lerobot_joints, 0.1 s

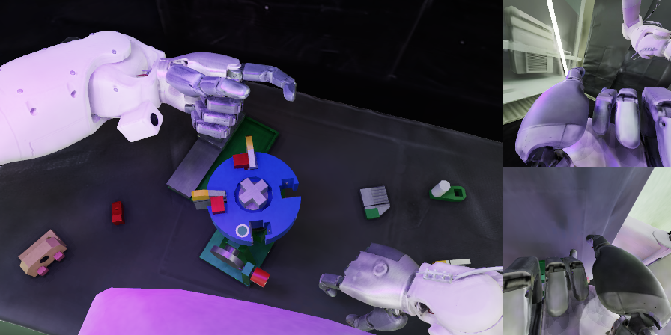R joints 83 -68 -18 117 -121 12 13, 289 -126 74, -20 13 -97, -72 -69 6, 35, tips -47 -71 200, -42 -113 200, -21 -75 99, -2 -79 92, 15 -87 82. L joints 91 -45 -13 75 6 53 5, 453 56 366, -54 -74 40, 48 -66 -58, 62, tips -55 63 200, -54 136 201, -20 75 102, 0 77 96, 19 83 84. Camera 187 3 796, 38 9 -92, 24 -97 0
{"right_j1.pos": 83.1, "right_j2.pos": -67.9, "right_j3.pos": -17.7, "right_j4.pos": 117.0, "right_j5.pos": -121.2, "right_j6.pos": 12.4, "right_j7.pos": 13.4, "right_grip.pos": 37, "right_thumb_x.pos": -46.8, "right_thumb_y.pos": -70.8, "right_thumb_z.pos": 200.3, "right_index_x.pos": -42.4, "right_index_y.pos": -113.1, "right_index_z.pos": 200.1, "right_middle_x.pos": -21.0, "right_middle_y.pos": -75.3, "right_middle_z.pos": 98.9, "right_ring_x.pos": -2.2, "right_ring_y.pos": -78.8, "right_ring_z.pos": 92.5, "right_little_x.pos": 14.8, "right_little_y.pos": -87.0, "right_little_z.pos": 81.6, "left_j1.pos": 91.3, "left_j2.pos": -45.0, "left_j3.pos": -13.0, "left_j4.pos": 75.4, "left_j5.pos": 6.1, "left_j6.pos": 52.9, "left_j7.pos": 4.8, "left_grip.pos": 65, "left_thumb_x.pos": -54.6, "left_thumb_y.pos": 62.5, "left_thumb_z.pos": 200.4, "left_index_x.pos": -53.6, "left_index_y.pos": 135.7, "left_index_z.pos": 201.1, "left_middle_x.pos": -19.7, "left_middle_y.pos": 74.7, "left_middle_z.pos": 102.0, "left_ring_x.pos": 0.4, "left_ring_y.pos": 76.5, "left_ring_z.pos": 95.6, "left_little_x.pos": 18.7, "left_little_y.pos": 83.1, "left_little_z.pos": 84.4}

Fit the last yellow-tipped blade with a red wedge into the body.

{"right_j1.pos": 82.6, "right_j2.pos": -66.7, "right_j3.pos": -17.7, "right_j4.pos": 116.1, "right_j5.pos": -119.9, "right_j6.pos": 10.9, "right_j7.pos": 15.9, "right_grip.pos": 40, "right_thumb_x.pos": -46.7, "right_thumb_y.pos": -71.0, "right_thumb_z.pos": 200.2, "right_index_x.pos": -42.3, "right_index_y.pos": -112.8, "right_index_z.pos": 200.0, "right_middle_x.pos": -21.0, "right_middle_y.pos": -75.3, "right_middle_z.pos": 98.9, "right_ring_x.pos": -2.2, "right_ring_y.pos": -78.8, "right_ring_z.pos": 92.5, "right_little_x.pos": 14.7, "right_little_y.pos": -87.1, "right_little_z.pos": 81.6, "left_j1.pos": 91.3, "left_j2.pos": -45.0, "left_j3.pos": -13.0, "left_j4.pos": 75.4, "left_j5.pos": 6.1, "left_j6.pos": 52.9, "left_j7.pos": 4.8, "left_grip.pos": 66, "left_thumb_x.pos": -54.5, "left_thumb_y.pos": 62.8, "left_thumb_z.pos": 200.4, "left_index_x.pos": -53.3, "left_index_y.pos": 135.1, "left_index_z.pos": 201.1, "left_middle_x.pos": -19.8, "left_middle_y.pos": 74.8, "left_middle_z.pos": 101.9, "left_ring_x.pos": 0.3, "left_ring_y.pos": 76.7, "left_ring_z.pos": 95.5, "left_little_x.pos": 18.7, "left_little_y.pos": 83.1, "left_little_z.pos": 84.4}
